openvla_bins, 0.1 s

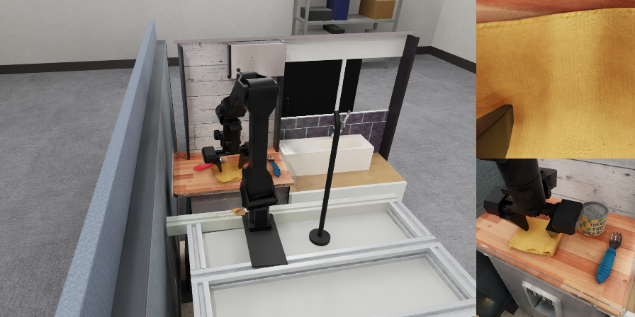R -28 33 1195, -5 76 65, 96 -13 23, 63. Camera 677, 0 -85 -52

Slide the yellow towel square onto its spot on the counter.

130 128 129 127 140 135 185
